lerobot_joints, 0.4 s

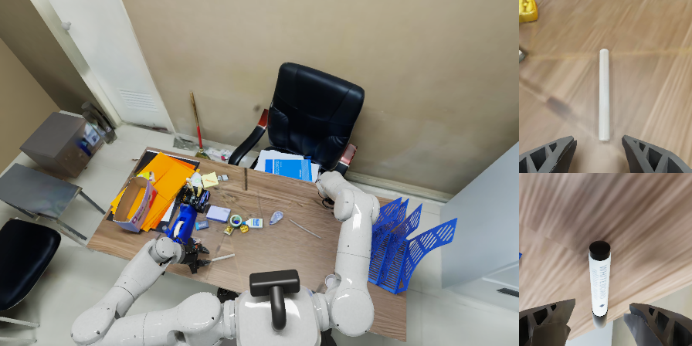R joints -161 73 96 -69 38 15 46, 503 -440 59, 6 -59 -81, 97 23 -9, 41. L joints 29 4 -1 -114 -34 6 -48, 287 254 53, 11 -56 -82, -99 -16 -2, 34. Camera -91 33 1284, 54 -3 -84, -8 -100 -2
{"right_j1.pos": -161.1, "right_j2.pos": 72.8, "right_j3.pos": 95.9, "right_j4.pos": -69.3, "right_j5.pos": 37.8, "right_j6.pos": 14.7, "right_j7.pos": 46.0, "right_grip.pos": 52, "left_j1.pos": 29.1, "left_j2.pos": 4.0, "left_j3.pos": -0.5, "left_j4.pos": -114.0, "left_j5.pos": -33.7, "left_j6.pos": 6.4, "left_j7.pos": -48.5, "left_grip.pos": 43}

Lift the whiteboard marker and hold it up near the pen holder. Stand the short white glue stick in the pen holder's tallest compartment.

{"right_j1.pos": -165.9, "right_j2.pos": 72.0, "right_j3.pos": 95.7, "right_j4.pos": -65.7, "right_j5.pos": 37.5, "right_j6.pos": 14.2, "right_j7.pos": 44.4, "right_grip.pos": 53, "left_j1.pos": 30.8, "left_j2.pos": 0.6, "left_j3.pos": 1.4, "left_j4.pos": -112.6, "left_j5.pos": -32.9, "left_j6.pos": 6.6, "left_j7.pos": -45.1, "left_grip.pos": 44}
